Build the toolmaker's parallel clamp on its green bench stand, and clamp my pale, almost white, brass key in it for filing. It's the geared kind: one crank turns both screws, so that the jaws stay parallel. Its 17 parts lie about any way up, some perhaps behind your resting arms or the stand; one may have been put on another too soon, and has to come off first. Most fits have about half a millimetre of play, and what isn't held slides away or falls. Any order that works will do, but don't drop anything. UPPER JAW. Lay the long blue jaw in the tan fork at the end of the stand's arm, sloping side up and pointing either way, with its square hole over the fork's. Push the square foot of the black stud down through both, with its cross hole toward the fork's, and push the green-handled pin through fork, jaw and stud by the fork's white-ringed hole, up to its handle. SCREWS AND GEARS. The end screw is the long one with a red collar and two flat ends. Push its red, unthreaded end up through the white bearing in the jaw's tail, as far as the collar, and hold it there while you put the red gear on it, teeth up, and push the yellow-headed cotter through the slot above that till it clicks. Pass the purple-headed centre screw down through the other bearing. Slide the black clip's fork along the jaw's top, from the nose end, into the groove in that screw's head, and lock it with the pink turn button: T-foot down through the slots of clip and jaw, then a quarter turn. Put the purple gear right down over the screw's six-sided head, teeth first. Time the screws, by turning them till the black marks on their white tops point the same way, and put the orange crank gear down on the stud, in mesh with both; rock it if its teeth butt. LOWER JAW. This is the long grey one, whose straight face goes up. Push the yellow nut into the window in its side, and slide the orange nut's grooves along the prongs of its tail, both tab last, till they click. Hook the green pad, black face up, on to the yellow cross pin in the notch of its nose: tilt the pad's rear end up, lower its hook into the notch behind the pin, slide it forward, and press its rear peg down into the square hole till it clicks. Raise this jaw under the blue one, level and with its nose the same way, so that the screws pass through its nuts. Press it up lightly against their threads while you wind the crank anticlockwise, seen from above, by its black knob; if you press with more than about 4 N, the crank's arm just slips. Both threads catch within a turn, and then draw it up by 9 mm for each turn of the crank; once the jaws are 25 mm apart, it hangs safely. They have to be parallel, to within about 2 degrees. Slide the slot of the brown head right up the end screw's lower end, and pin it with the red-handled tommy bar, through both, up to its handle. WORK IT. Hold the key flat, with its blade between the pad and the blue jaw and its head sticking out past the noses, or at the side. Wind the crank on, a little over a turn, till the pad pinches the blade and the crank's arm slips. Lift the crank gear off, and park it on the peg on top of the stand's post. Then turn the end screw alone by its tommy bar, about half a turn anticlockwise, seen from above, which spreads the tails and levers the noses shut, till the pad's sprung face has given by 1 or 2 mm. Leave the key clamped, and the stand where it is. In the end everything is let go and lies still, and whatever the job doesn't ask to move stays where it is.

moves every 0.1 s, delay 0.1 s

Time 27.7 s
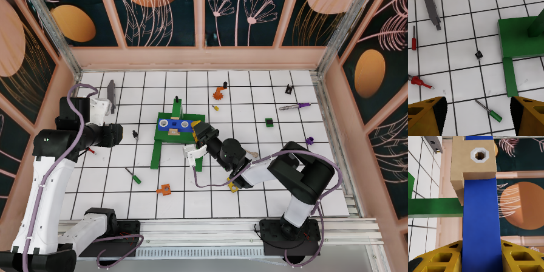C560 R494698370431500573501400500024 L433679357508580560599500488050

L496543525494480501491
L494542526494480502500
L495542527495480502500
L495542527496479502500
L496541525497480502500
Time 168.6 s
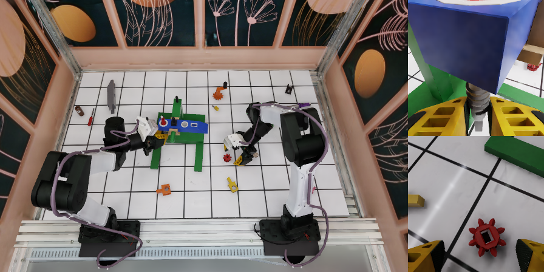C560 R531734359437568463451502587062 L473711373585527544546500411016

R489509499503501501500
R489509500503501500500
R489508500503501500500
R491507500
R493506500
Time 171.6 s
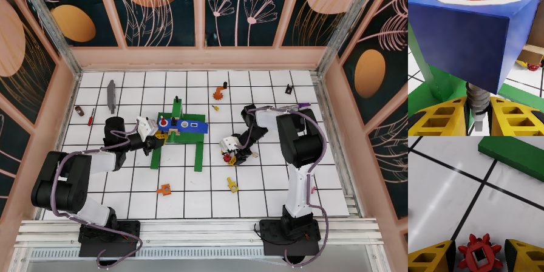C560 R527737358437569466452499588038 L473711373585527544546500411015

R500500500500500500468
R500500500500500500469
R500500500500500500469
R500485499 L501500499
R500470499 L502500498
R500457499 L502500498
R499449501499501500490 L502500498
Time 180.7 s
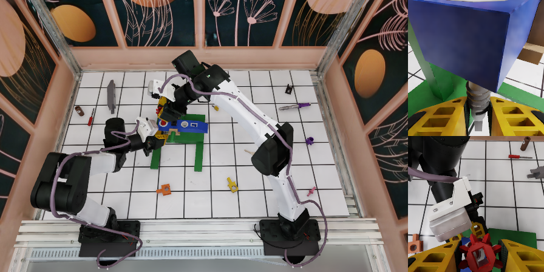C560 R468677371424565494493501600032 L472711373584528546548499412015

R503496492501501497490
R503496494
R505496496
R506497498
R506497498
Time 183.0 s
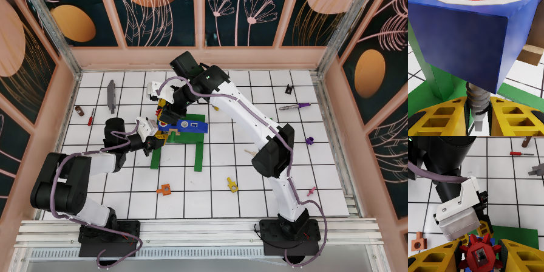C560 R468676369426568495494500600032 L473711373584528546548499412015

hold
R501502502
R503504503499499501490
R503506503499498501490
R503508503499497501490
R502508502
R501509500
R500509500
R500509500
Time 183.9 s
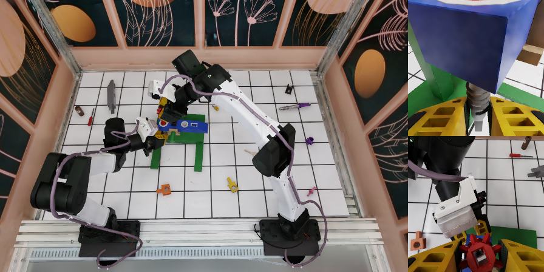C560 R469675370425566495493500600032 L473711373584528546548500412015

R501513500
R500516500
R501515500
R500511501
R501510502
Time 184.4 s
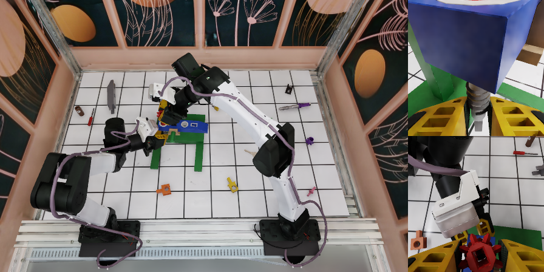C560 R469679369426567493492502600032 L473711373584528546548500412015

R501509502
R502509502
R502511502
R502509502
R502510502
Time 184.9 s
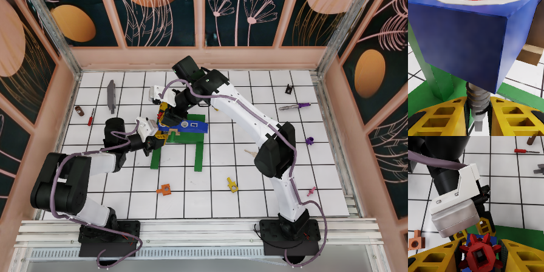C560 R469681369426566492491502600032 L473711373584528546548500412015

R502512502
R502511502
R502512502
R502515502
R502516502
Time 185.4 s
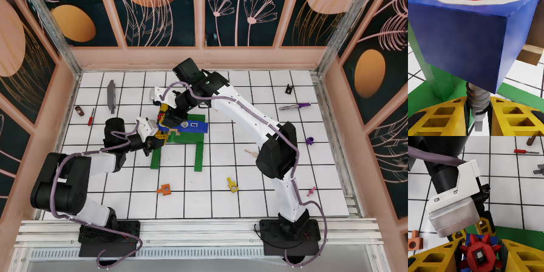C560 R469682369425566493491501600032 L473711373584528546548500412015

R502518502
R502521502
R502522502498500497490
R502522502498500497490
R502522502498501496490
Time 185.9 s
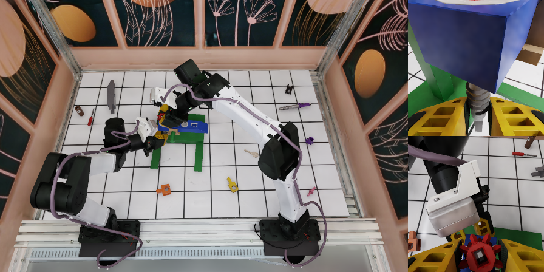C560 R469682369424564494491499600032 L472711373584528546548500412015

R502522502498501496490
R502522502497501496490
R502522502497501496490
R500500500500500500490
R500500500
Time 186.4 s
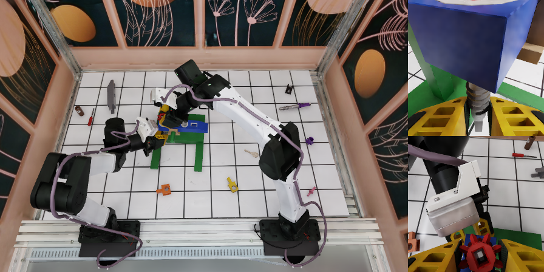C560 R469683369423564494491498600032 L472711373584528546548500412015

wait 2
R500502499498500497490
R499503498497500495490
R499506498497500495490
R500509499497501495490
R500510500498501496490
R500513500498501496490
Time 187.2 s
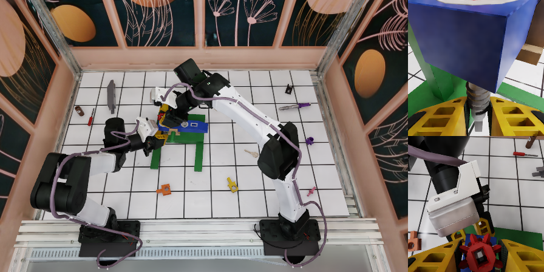C560 R469682369424565493491499600032 L472711373584528546548500412015

R500516500498501496490
R500517500498501496490
R500520500498501496490
R500521500498501496490
R500521500498501496490
R500520500498501496490
R500520500498501496490
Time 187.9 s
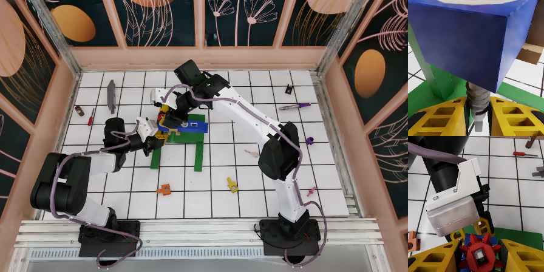C560 R469683369424564494491499600032 L472711373584528546548500412015

R500520500498501495490
R501519500498501495490
R501520500497501495490
R500520500497501495490
R500520500497501495490
R501519500497501495490
R502520499496501493490
R504522498495501491490
R505524497494501489490
R507525497493502487490
R507526497494502488490
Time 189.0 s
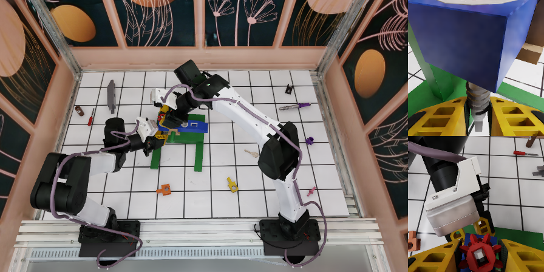C560 R469684369424565493491500600032 L472711373584528546548500412015

R507526496495502489490
R507518497496501492490
R507518496497501493490
R507517496497501493490
R507518496497501493490
R507517496497501493490
R507518496496501492490
R507517496496501492490
R507517496496501493490
R507517497497501493490
R507517496496501492490
R505514497497501494514
R504511497498501495507 L500500501
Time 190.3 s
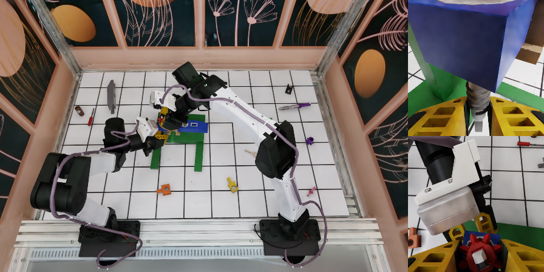C560 R469687369427567492491502600032 L472711373585528545547499412015

R503508497498500496506
R501502497499500498500
R499498498499499500500
R498495498500499501500
R498495498
R498495498
R498495498
R498495498
R498495498
R498495498
R498495498
R498495498
R498495498
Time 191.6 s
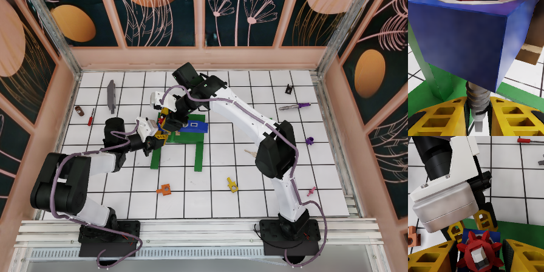C560 R469688370427568492492502600039 L472711373585528545547500412015

R499498497
R499501497
R500502497
R500502497
R500502499
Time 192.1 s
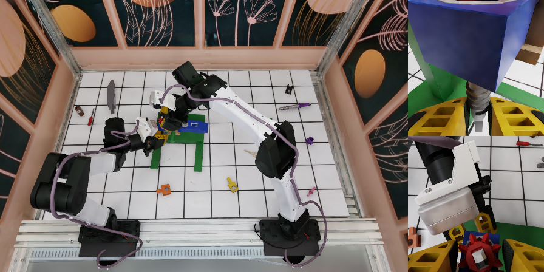C560 R469687369427568492491502600039 L472711373585528545547500412015

R499501499
hold
hold
hold
hold
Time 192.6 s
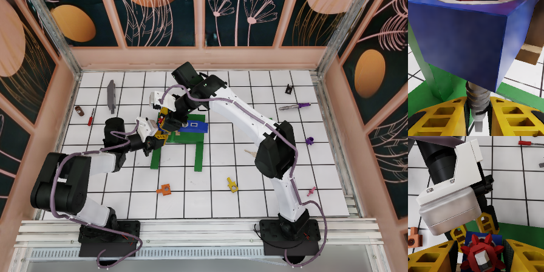C560 R469687369427568492491502600039 L472711373585528545547500412015

hold
R511489503 L500500501
R521479505500501501500
R530469507
R528473506
R533470512501505503500
R536470516501508504500
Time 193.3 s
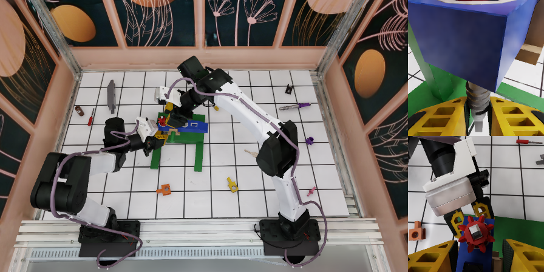C560 R474683371427568491491504600039 L472711373585527545547500412015

R539468518501509504500
R538477521502511503500
R535486528503513501500
R533496531503515500500
R528501530503515499500
